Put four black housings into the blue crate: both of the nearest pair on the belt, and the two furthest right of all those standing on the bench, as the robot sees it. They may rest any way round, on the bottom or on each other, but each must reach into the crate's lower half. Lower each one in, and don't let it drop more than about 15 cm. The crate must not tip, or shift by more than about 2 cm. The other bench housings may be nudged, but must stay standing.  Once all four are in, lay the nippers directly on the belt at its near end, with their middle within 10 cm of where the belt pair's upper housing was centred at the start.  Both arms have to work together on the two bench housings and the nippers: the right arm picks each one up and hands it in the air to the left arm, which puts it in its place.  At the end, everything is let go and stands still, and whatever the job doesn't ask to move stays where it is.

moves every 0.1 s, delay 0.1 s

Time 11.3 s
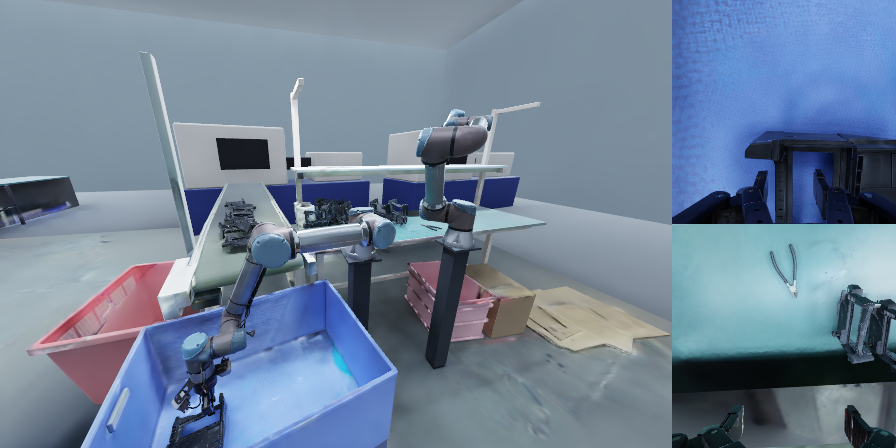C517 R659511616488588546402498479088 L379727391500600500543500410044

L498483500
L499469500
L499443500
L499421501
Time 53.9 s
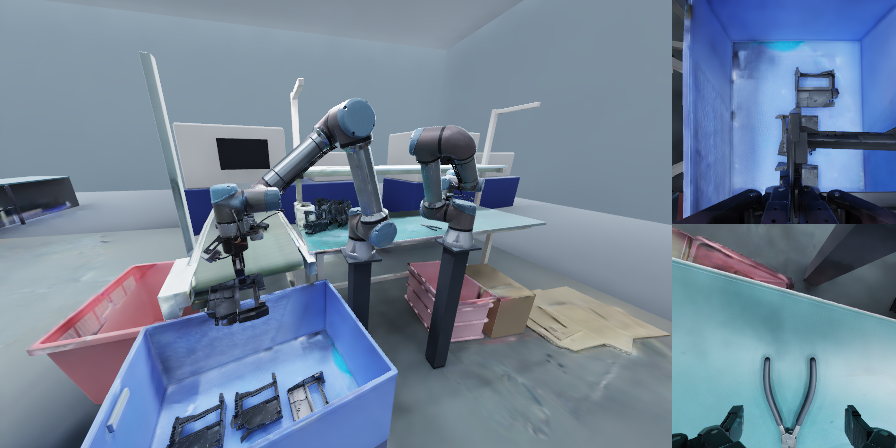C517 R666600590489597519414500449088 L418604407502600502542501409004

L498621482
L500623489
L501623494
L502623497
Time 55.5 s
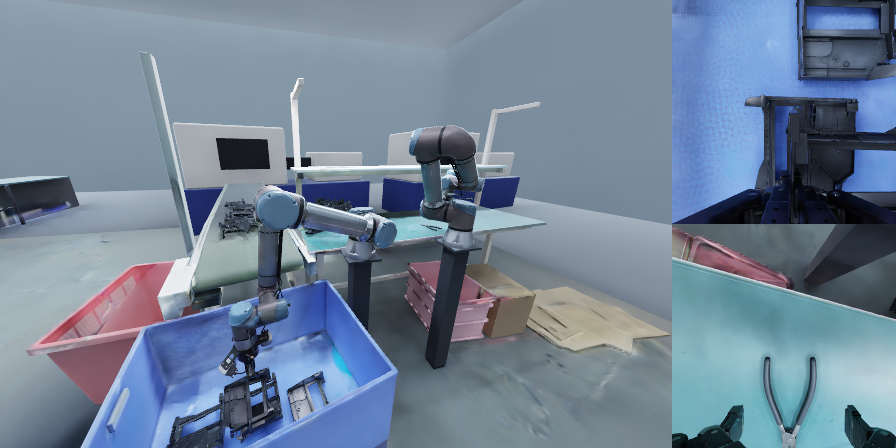C517 R666600591489597520414500449088 L417704402499600500542501409004

L501508500500500500540
L501504500500500500540
L501502500500500500540
L500501500500500500530
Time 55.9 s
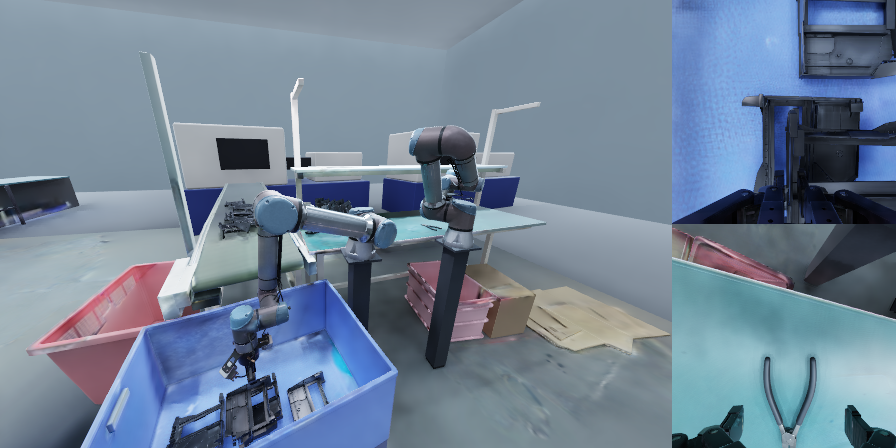C517 R666600591489597520414500449088 L417707402499600500542501409021

L500500500500500500516
hold
hold
hold
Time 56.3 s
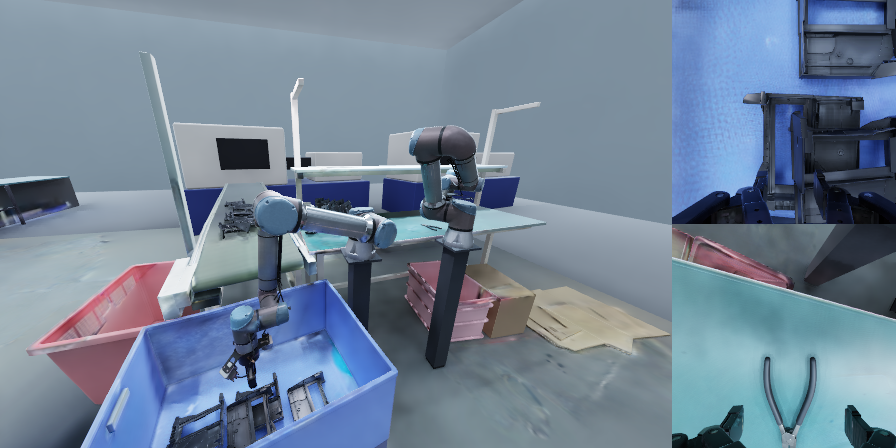C517 R666600591489597520414500449088 L417707402499600501542501409044

hold
hold
hold
hold
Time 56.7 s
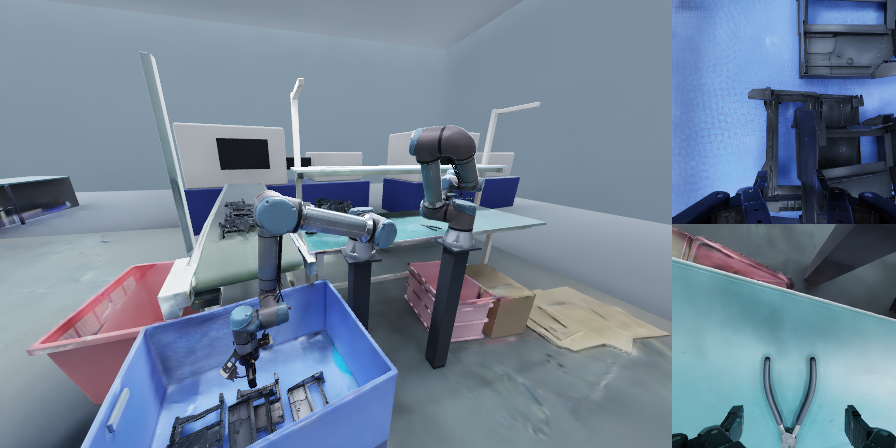C517 R666600591489597520414500449088 L417707402499600501542501409044

hold
R500510502 L500486500
R500520503 L499472501
R500527504 L499448501
R499532505 L499427502
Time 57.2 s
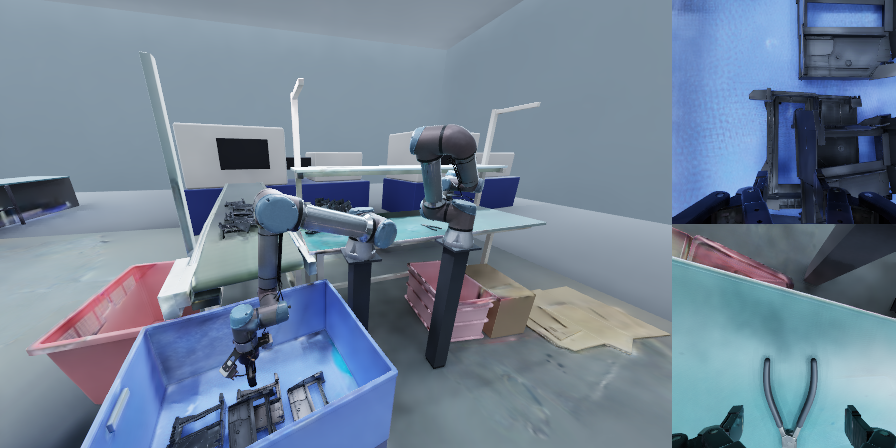C517 R666602591489597519414500449088 L417704402500600501542501409044

R499532504 L499409503
R498531504 L499397504
R498530503 L500390505
R498529503 L500386505
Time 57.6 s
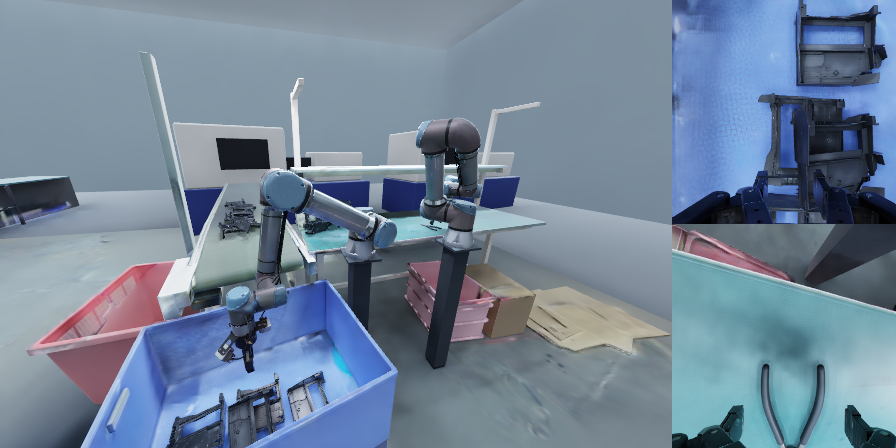C517 R665609592489597520414500449088 L416684402500600501542501409044

R499522502 L501385507
R499515501 L502384509
R500508501 L504385515
R500504500 L506385519
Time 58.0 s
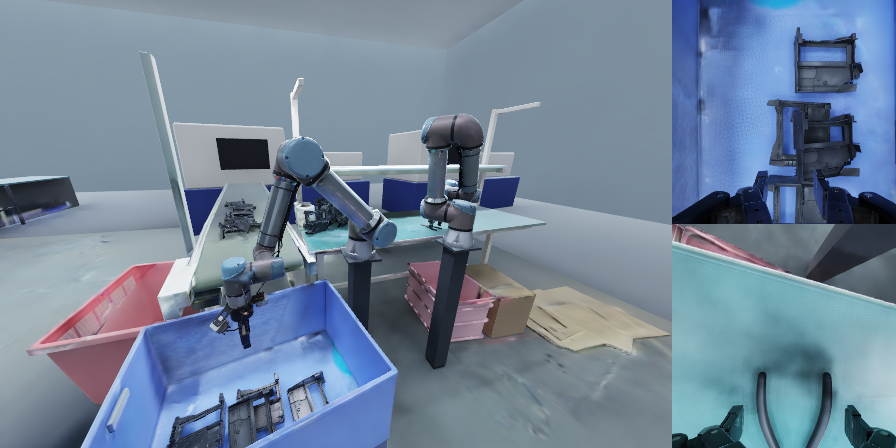C517 R665615592489597519414500449088 L416656403499600501542501409044

R500501500499500500460 L508387526
R500500500499500500460 L510388532
R500499500500500500460 L513394537
L514399541
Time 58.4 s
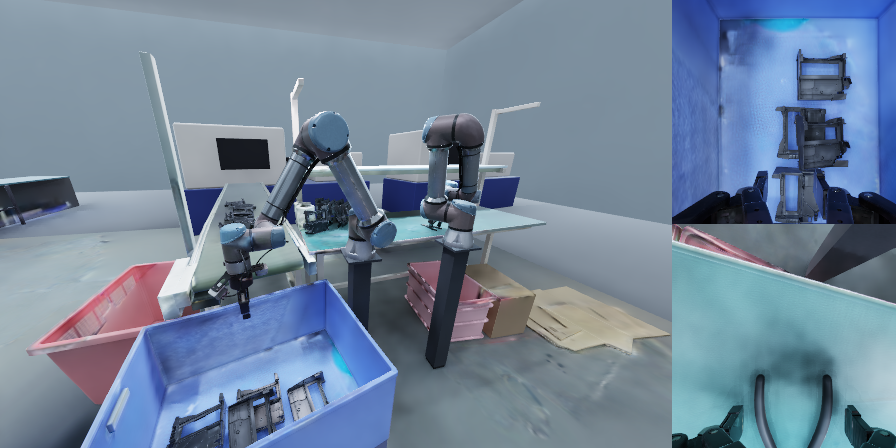C517 R665616592489598519414500449081 L418629409499600500542501409044

R501499501500500500460 L514416538
R501499501500500500460 L513430534
R501499501500500500460 L509453524
R501499501500500500460 L506471516
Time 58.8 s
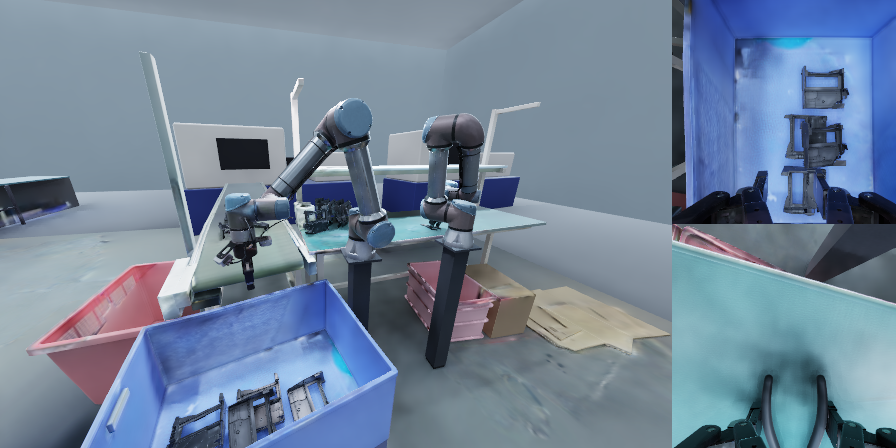C517 R665616592489598519414500449057 L421607418499600500542501409044

R500500500500500500460 L503485509
L501493505
L500497503
hold
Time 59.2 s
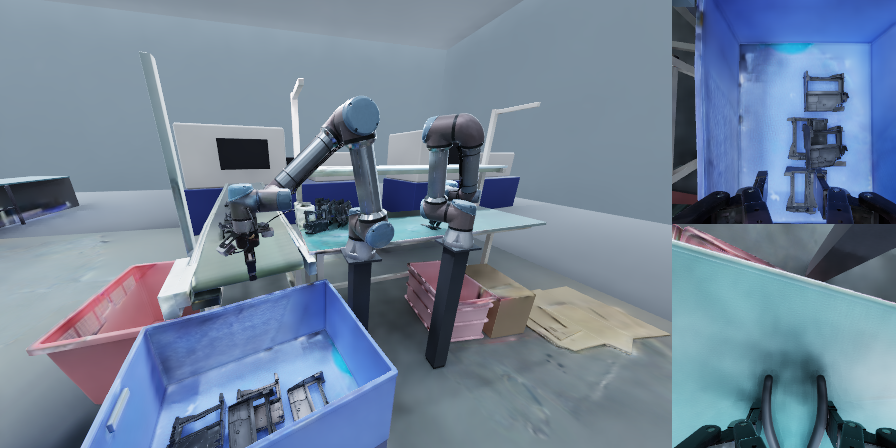C517 R665616593489598519414500449057 L422602420499600500542501409044

hold
hold
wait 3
R498486501 L504491508500500499500
R496472501 L508481517500501498500
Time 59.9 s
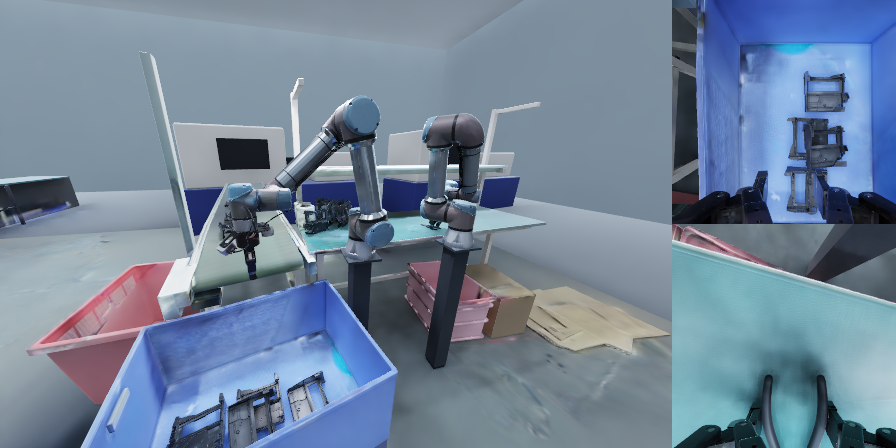C517 R665616592489598519414500449057 L422602421499600500542501409044

R491456502500498500490 L515463535501501496500
R485443502500496500490 L521447549502501494500
R470432500500491500490 L526434561502502493500
R456423497500486500490 L530425569503502492500
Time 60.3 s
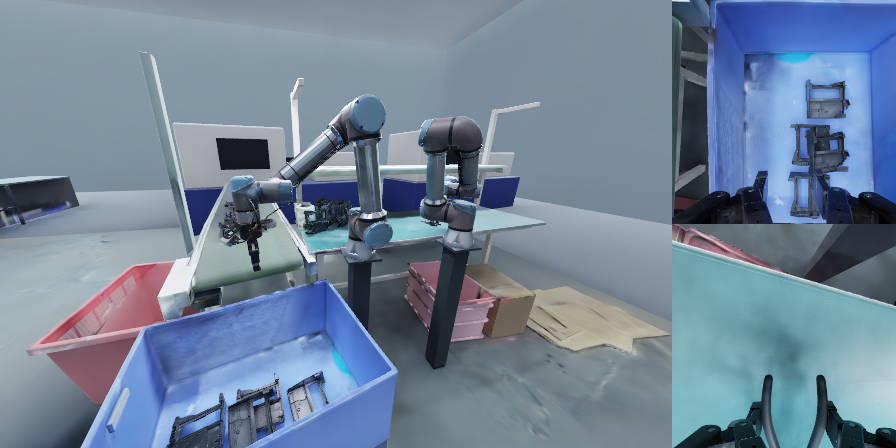C517 R663605593488598518415499447057 L425592430503600502541500409044

R441417494500480500490 L532421574503502491500
R429413491501475500490 L534418577503502491500
R420413489501472500490 L538419580503502491500
R415413487501471500490 L541421581503502491500
